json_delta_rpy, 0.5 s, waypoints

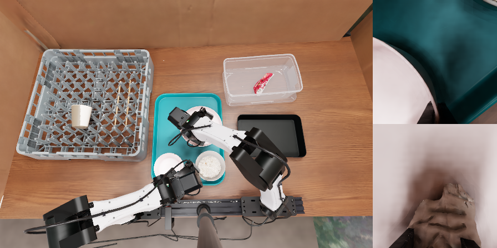R 292 5 29, 19 -8 -98, -53 -85 -4, 29. L 111 83 41, 30 -9 -95, -73 -66 -17, 4. Camera 38 30 914, 32 2 -95, -3 -100 -3

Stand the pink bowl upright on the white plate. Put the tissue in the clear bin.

{"right": {"position": {"x": 10.8, "y": 20.8, "z": 79.3}, "rotation": {"roll": 5.2, "pitch": -4.8, "yaw": -0.3}, "grip": 0.00}, "left": {"position": {"x": 3.8, "y": -11.8, "z": 65.1}, "rotation": {"roll": -2.8, "pitch": -1.0, "yaw": -0.1}, "grip": 0.00}}
